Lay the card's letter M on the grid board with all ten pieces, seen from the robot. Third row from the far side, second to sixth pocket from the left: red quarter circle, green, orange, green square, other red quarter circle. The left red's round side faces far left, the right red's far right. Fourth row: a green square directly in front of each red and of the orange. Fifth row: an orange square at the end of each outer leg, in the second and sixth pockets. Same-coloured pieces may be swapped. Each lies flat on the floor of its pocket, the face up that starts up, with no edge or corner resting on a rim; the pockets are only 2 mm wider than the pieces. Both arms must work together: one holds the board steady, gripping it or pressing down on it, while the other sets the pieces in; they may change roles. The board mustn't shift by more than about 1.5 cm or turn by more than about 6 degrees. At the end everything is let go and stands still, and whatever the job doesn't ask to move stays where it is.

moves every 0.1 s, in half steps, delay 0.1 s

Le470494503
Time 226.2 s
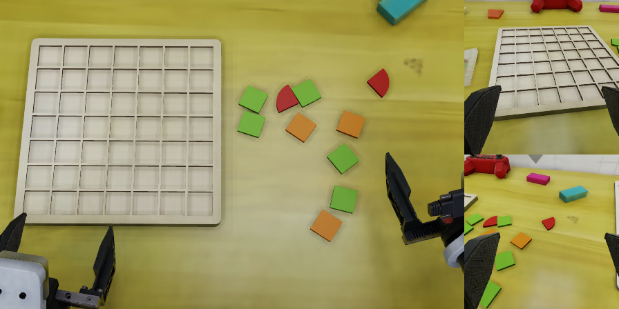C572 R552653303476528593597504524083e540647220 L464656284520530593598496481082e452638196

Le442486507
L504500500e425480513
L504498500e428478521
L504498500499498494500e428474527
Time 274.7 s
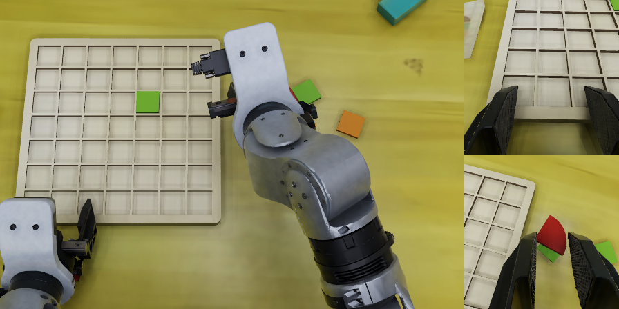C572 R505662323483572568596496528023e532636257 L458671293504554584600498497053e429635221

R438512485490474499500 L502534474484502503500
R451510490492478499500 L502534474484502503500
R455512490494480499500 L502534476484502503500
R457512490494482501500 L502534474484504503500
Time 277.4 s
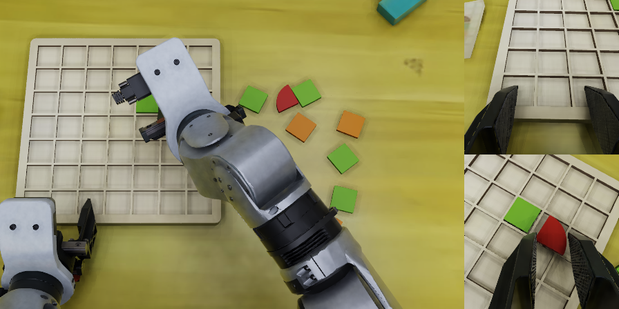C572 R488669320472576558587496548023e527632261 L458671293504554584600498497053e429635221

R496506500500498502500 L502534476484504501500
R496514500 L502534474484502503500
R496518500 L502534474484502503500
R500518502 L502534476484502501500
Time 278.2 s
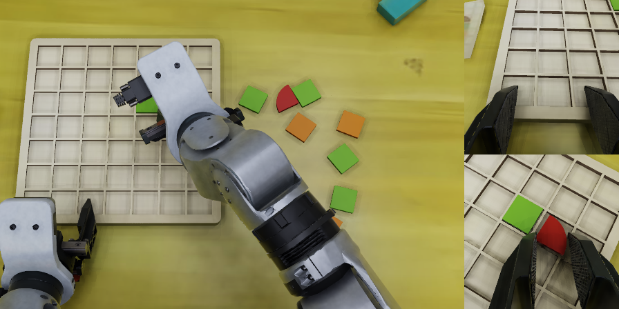C572 R488672321471576558587497549023e526632261 L458671293504554584600497497053e429635221

R492502503 L504534474484504501500
R490502501 L504534474484504503500
R492502499 L502534474484504503500
R496502498 L502534474484504503500
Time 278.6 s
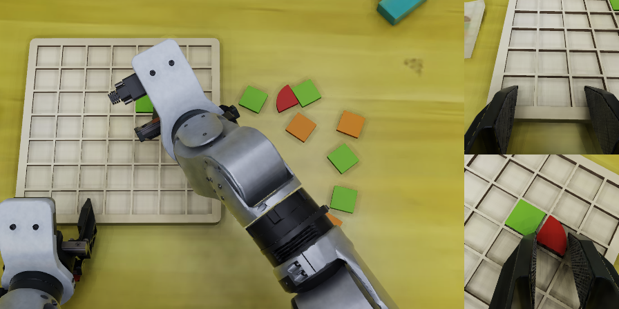C572 R487672321471576558587496548023e525631261 L458671293504554584600497497053e429635221

R498500498498498500514 L502534474484504503500
R498496498498498500511 L502534476484504503500
R500494498498498502507 L502534476484502503500
R496492496 L502534474484502503500
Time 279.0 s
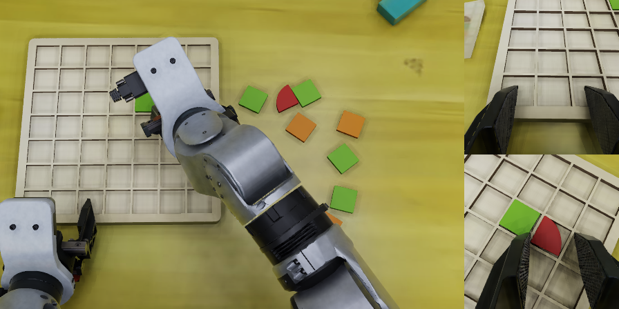C572 R487671322472576558588495548033e525631261 L458671293504554584600498497053e429635221

R496492498 L504534474484502501500
L502534476484504503500
L502534476484504503500
L502534474484504503500
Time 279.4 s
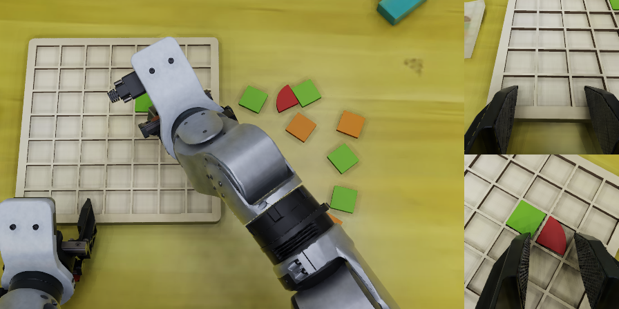C572 R486671321470576557587497549033e525631261 L458671293504554584600498497053e429635221

L504534476484504501500
L504534476484504501500
L502534476484502503500
L504534474484502501500
R518484498502502500508 L504534474484502501500
R536468497504502502508 L504534476484504501500
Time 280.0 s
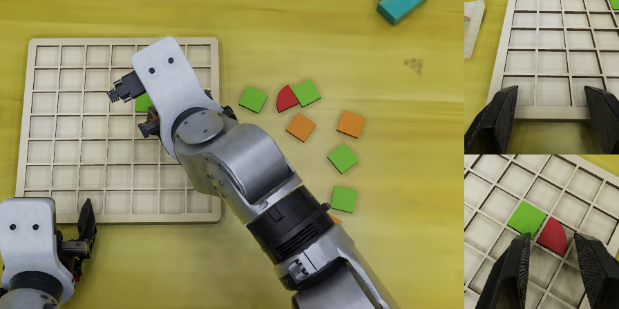C572 R487670321470576558587497549037e527631261 L458671293504554584600498497053e429635221

R560466493507504505505 L502534474484504503500
R571474490507504507500 L502534474484504503500
R574478491509506507500 L504534476484504501500
R569482490509504509500 L502534476484502501500
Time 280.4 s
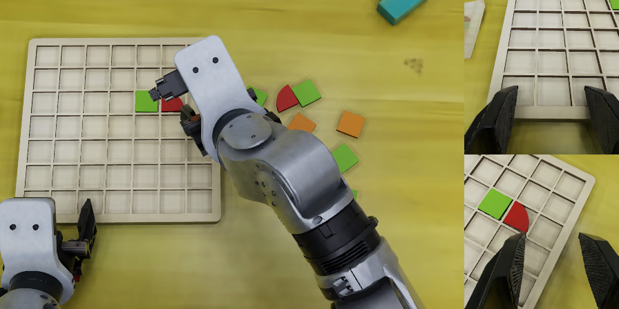C572 R498666320471574561589497546041e535634258 L458671293504554584600498497053e429635221

R572486492509504509500 L502534474484502503500
R578490493509506509500 L504534476484502501500
R546488496509504509500 L504534476484502501500
R552492497509504509500 L502534474484502503500
